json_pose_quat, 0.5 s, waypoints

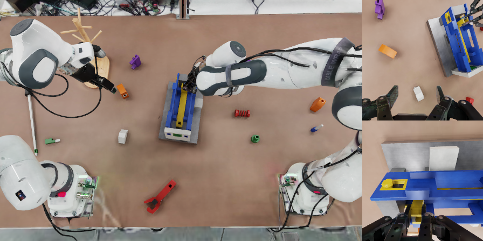R 413 0 140, 8 49 -87, -99 15 -1, 19. L 333 316 271, 0 -35 -94, -47 -83 31, 70. Camera -86 22 1039, 34 0 -94, -1 -100 0
{"right": {"position": [0.413, 0.000, 0.140], "rotation": [0.198, -0.631, 0.732, 0.164], "gripper": 0.019}, "left": {"position": [0.333, 0.316, 0.271], "rotation": [0.171, 0.955, -0.237, 0.042], "gripper": 0.070}}

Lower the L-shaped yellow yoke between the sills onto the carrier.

{"right": {"position": [0.414, -0.001, 0.134], "rotation": [0.202, -0.634, 0.729, 0.159], "gripper": 0.000}}
